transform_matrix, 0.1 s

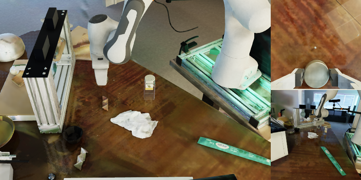R 458 -284 21, 0 0 -100, 50 86 0, 43. Camera 883 637 855, -40 -63 -67, -84 54 0
matrix: -0.864 0.503 -0.002 0.458 0.503 0.864 -0.002 -0.284 0.001 -0.003 -1.000 0.021; gripper: 0.043

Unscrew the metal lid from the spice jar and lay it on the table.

matrix: -0.865 0.502 0.003 0.459 0.502 0.865 -0.001 -0.284 -0.003 0.001 -1.000 0.017; gripper: 0.042
